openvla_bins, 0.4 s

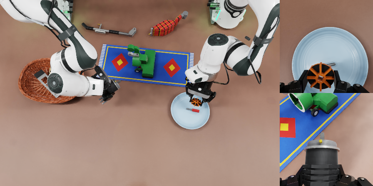R -154 -19 1012, 41 3 91, 58 76 -29, 61. L 275 43 983, -3 67 74, -88 -36 29, 50. Camera 1039, -2 -33 -94

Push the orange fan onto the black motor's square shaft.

133 125 122 134 138 128 60 113 117 116 130 124 135 30
